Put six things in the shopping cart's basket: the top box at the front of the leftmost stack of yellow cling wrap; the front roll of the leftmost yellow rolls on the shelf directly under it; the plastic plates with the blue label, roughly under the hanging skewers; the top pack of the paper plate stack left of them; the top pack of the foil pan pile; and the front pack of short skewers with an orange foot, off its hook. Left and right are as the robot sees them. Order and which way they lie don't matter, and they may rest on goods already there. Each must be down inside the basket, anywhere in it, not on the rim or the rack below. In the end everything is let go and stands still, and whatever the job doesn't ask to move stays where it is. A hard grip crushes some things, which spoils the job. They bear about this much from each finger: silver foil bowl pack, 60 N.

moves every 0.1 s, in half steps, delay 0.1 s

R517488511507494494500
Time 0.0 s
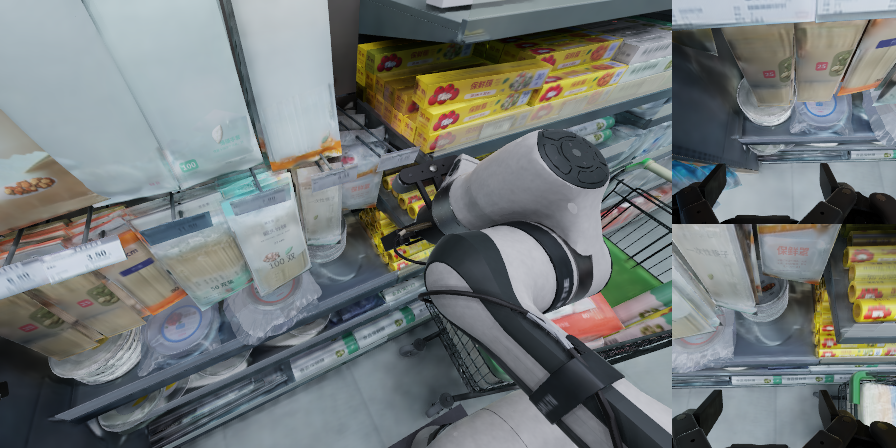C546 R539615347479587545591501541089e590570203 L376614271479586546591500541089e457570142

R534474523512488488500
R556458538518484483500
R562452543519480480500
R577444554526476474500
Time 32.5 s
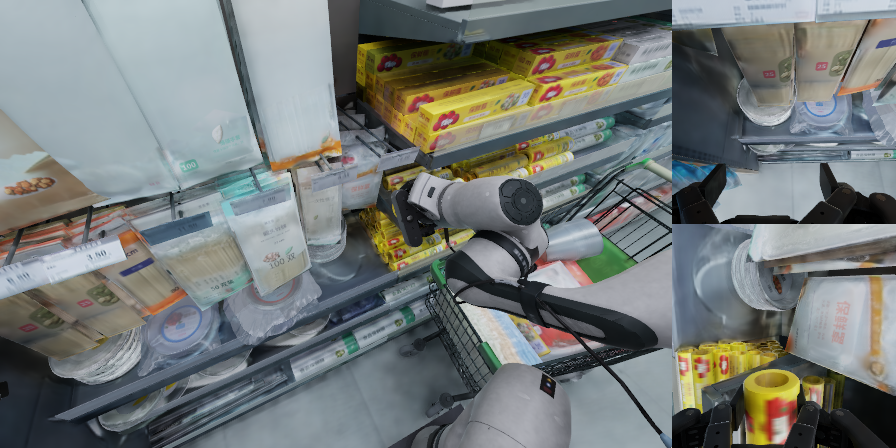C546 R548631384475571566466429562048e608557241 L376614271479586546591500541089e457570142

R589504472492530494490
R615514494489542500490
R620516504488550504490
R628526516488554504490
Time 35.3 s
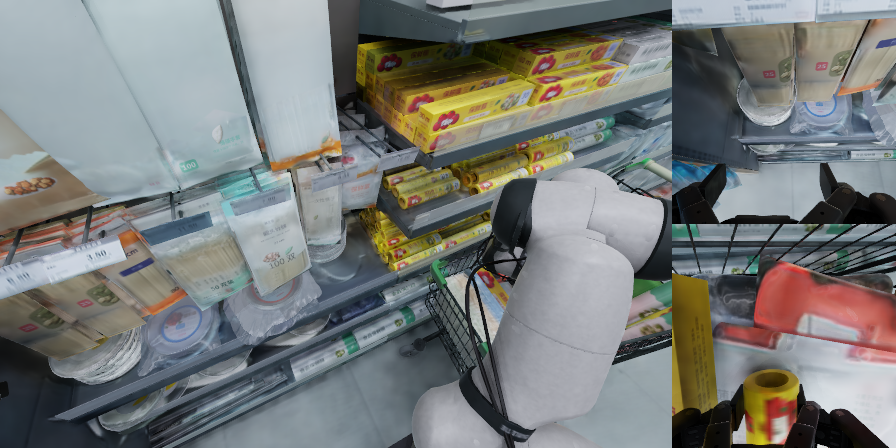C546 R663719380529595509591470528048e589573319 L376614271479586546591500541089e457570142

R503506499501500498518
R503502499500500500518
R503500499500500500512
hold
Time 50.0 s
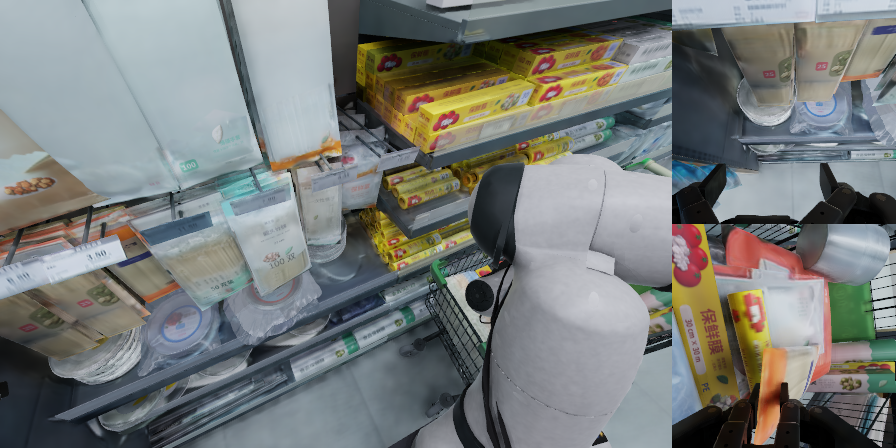C546 R650702350574563524565424499030e569555305 L376614271479586546591500541089e457570142

R497550503502502512515
R497526503503502508507
R498508499
R496500500
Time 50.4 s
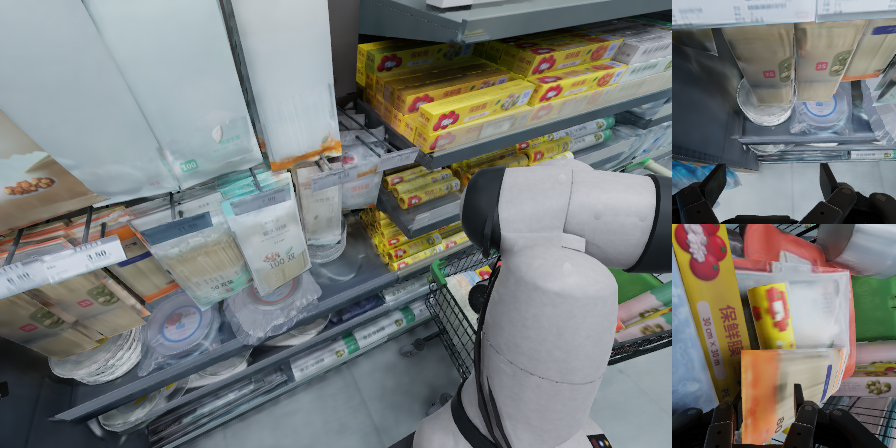C546 R650708351571567523569428498046e570560311 L376614271479586546591500541089e457570142

R494500500
R494502498
R496500498
hold
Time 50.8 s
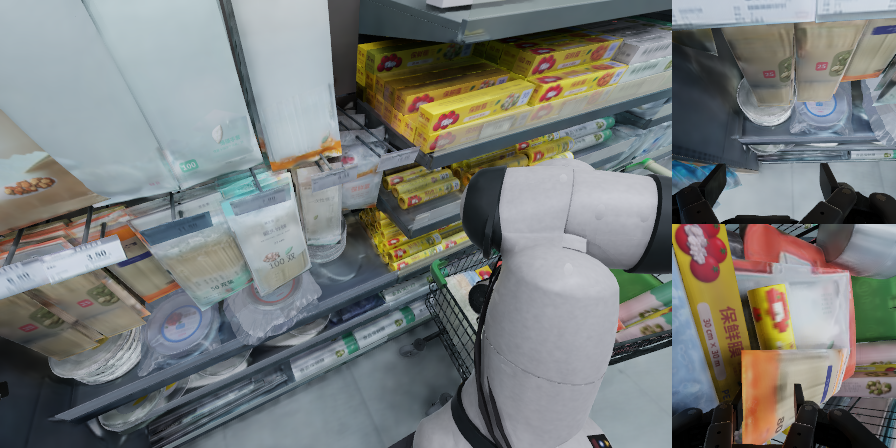C546 R650708351570567523569428498046e570560311 L376614271479586546591500541089e457570142

hold
hold
hold
R478502500500500506500
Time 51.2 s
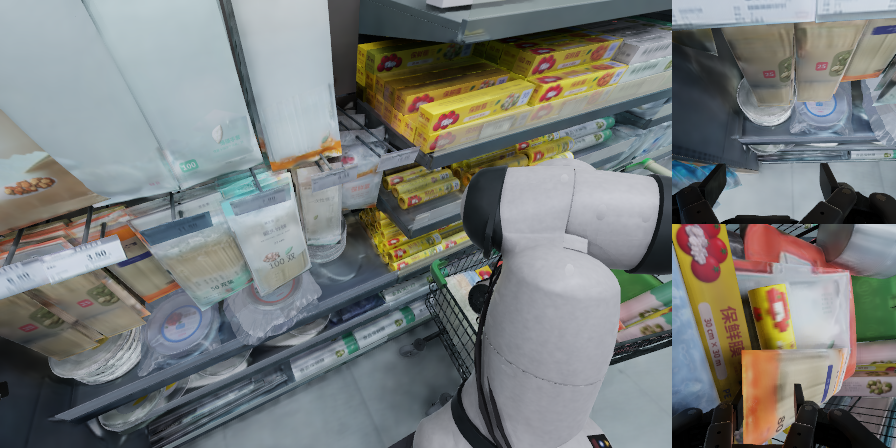C546 R650708351570567523569428498046e570559310 L376614271479586546591500541089e457570142

R458502502499500513500
R452488502500500515500
R461474501499500513500
R472448499501498509500
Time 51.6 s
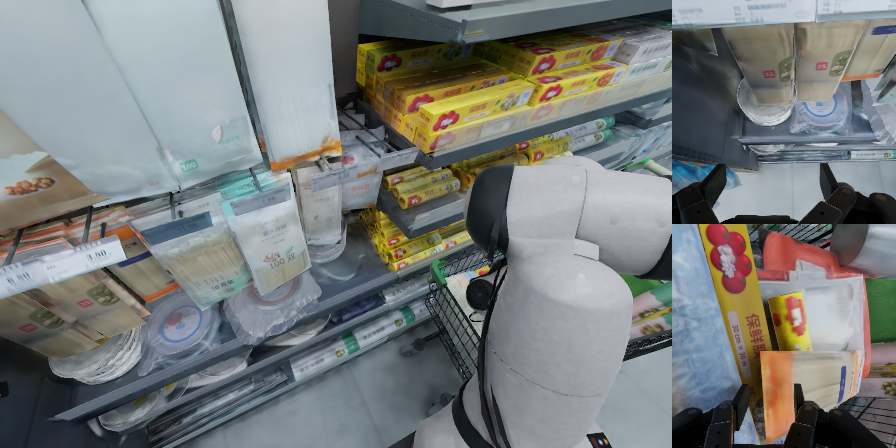C546 R641706351564573524576435498046e570555303 L376614271479586546591500541089e457570142

R477428503501498507500
R456422518503494503500
R431426532504488502500
R404432549508484497500
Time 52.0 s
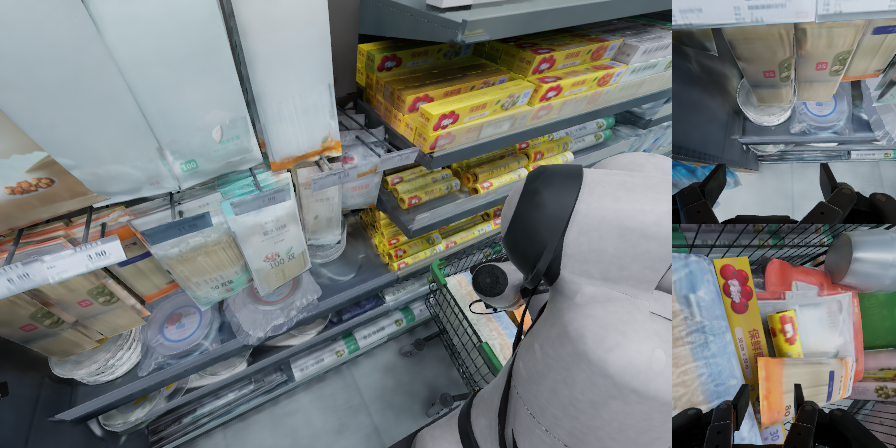C546 R632691356559575529578438500046e572546286 L376614271479586546591500541089e457570142

R399436551509482495500
R390444545506482496500
R384452539504484495500
R375468526502486496500
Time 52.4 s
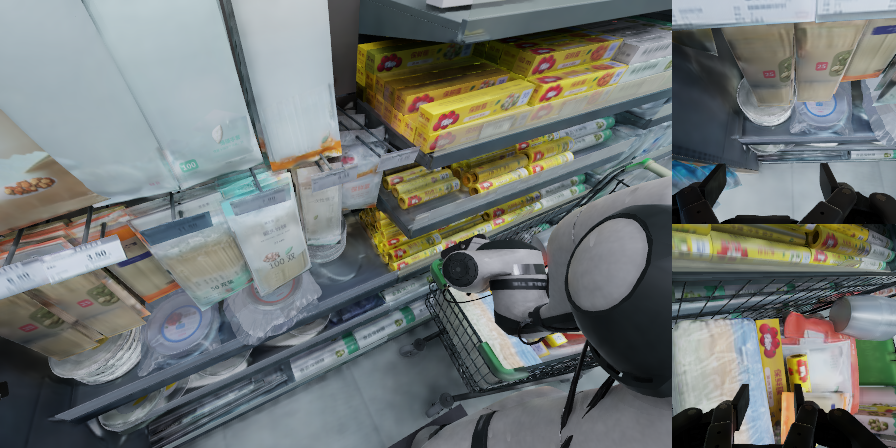C546 R609679366556571541576436507046e573542269 L376614271479586546591500541089e457570142

R371478518502488496500
R368494506499490497500
R367500501500492496500
R365508492499494497500
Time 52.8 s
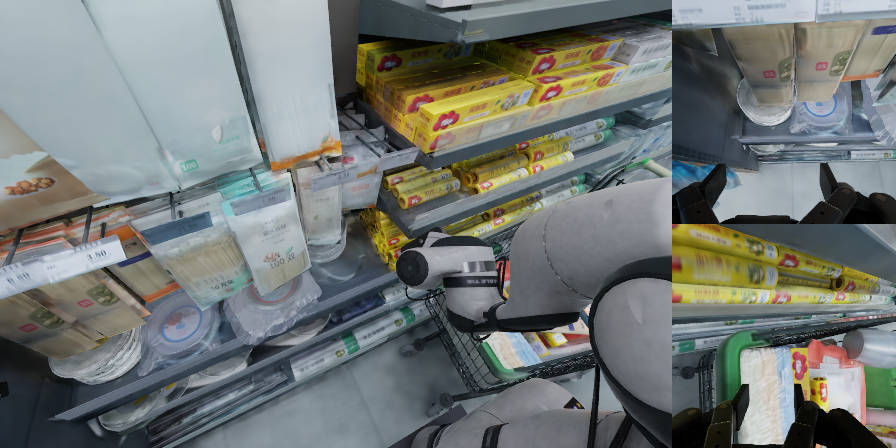C546 R581677368554570547574434514046e571542266 L376614271479586546591500541089e457570142

R369514487499494497500
R369514482497490497500
R369512481499488497500
R367510475502484496500
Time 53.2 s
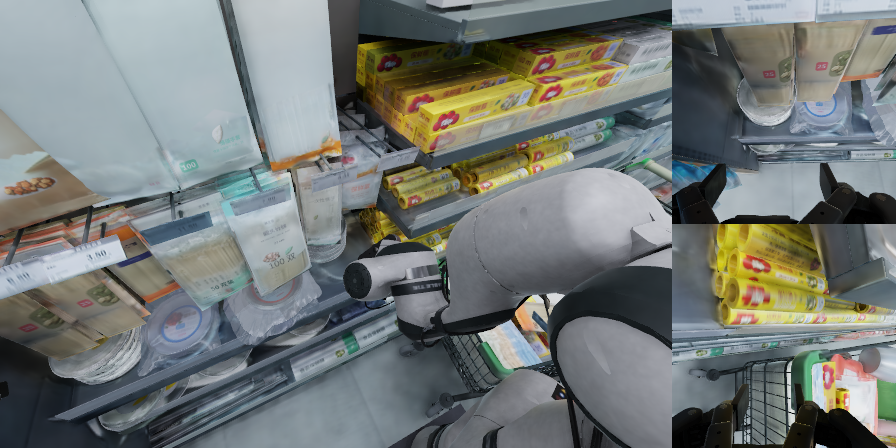C546 R553679365551570550572433520046e563542270 L376614271479586546591500541089e457570142

R371510472502480496500
R370508468504478495500
R371504466504476495500
R371504462506474496500
